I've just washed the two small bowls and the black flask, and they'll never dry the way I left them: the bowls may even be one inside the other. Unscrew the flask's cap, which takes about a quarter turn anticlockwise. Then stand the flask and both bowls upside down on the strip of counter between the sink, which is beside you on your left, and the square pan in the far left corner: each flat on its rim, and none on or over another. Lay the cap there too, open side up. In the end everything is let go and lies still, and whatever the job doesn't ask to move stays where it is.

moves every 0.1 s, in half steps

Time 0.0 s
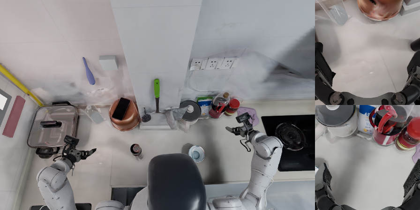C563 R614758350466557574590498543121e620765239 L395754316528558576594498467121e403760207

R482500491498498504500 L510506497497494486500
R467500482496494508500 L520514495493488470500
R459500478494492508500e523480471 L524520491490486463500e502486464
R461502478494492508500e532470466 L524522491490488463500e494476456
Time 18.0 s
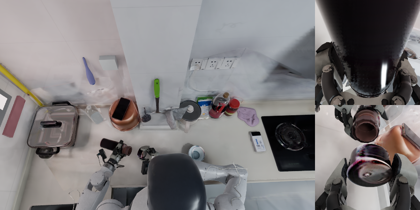C563 R471773307411526537514438577068e605762271 L442781322538528588493406533079e397744192

R501482484500482506490 L429506476499490524490
R499480488502480508490 L431504475497490524490
R498482492502478510490 L429504474497488526490
R496484492502476510490 L429504474499488526490e518478463
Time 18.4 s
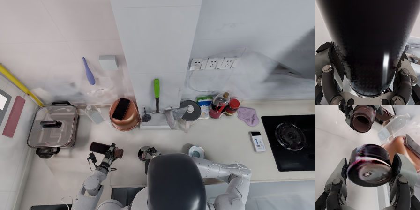C563 R471771305405522524506439579068e608760272 L428782317526535590508406534079e398737185

R496484496502476508490 L429504474499488526490e520480463
R496482494502476508490 L429504474497486526490
R496482494502478510490 L429504474497486528490
R496482492500478510490 L431504473499488528490
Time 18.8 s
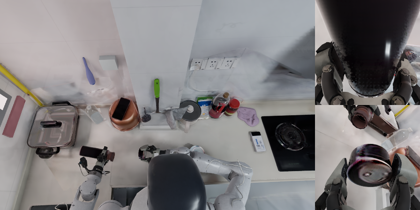C563 R471769305402517511498438579068e609757274 L416783313513539591520409536079e401734180

R496484492500476510490 L429504472499488526490
R494482492502476510490 L429504474499486526490
R494482492502476508490 L427504474499486528490
R495482488500476508490 L427504474497486528490
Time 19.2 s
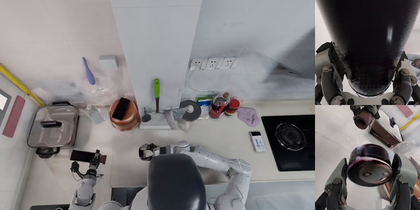C563 R471767304401511494488438578068e607755277 L400783307496541591536416540079e404730175

R495482488500476510490e479500515 L425504472497486528490
R495484488500476510490 L425504472499486528490e521500483
R493482490500476510490 L427504472499486528490e521504485
R493482490502476510490 L427502474499484528490
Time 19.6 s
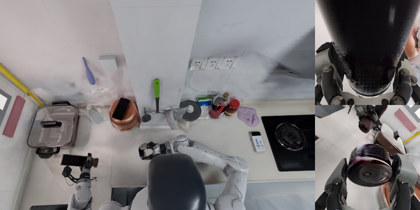C563 R471764303402505479480437575068e603754280 L386784302479539590548425544079e407729172

R495484488502474510490 L427502474499484530490
R495486488500474508490 L425504472497486528490
R495486488500476508490 L427506472497486528490
R493488488500484506490 L425506472497486528490
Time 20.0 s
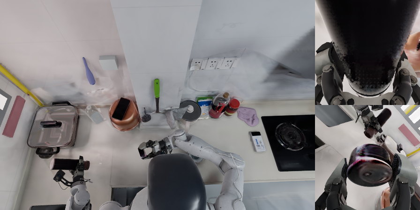C563 R472762303406501465472436572068e598753285 L372784297463535586558436550079e407729172

R493494490500492502490 L429508472497486526490
R495494488 L427506474497486526490e508518500
R497494486 L429506476497486526490e506522504
R497494486 L427506476499486526490
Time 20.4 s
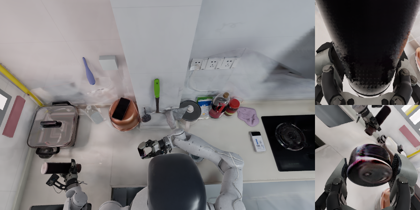C563 R471762303407501464472436571068e597752285 L358785292450528582564449557079e408731172

R497494486 L427508476497486526490
R499496488 L427510480497488526490
R498496492 L429510482497488524490
L429512482497488522490
